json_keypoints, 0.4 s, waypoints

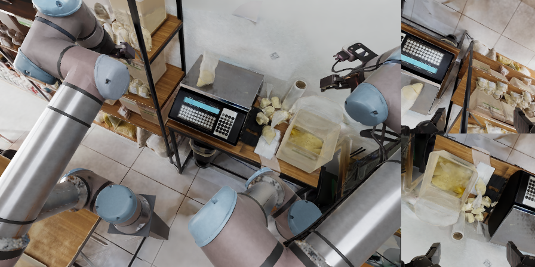R 367 -365 528, 47 -1 -88, 0 100 -1, 87. L 406 345 536, 42 2 -91, -10 99 -2, 88. Camera -121 35 1058, 48 2 -88, 8 -100 2
{"right": {"points": [310.7, -362.9, 633.7, 367.1, -418.3, 528.6, 367.2, -310.9, 527.0]}, "left": {"points": [355.9, 343.0, 644.9, 400.6, 399.0, 534.6, 411.2, 291.9, 537.1]}}

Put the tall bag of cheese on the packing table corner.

{"left": {"points": [522.8, 201.0, 628.2, 524.0, 273.3, 518.4, 575.0, 179.0, 509.5]}}
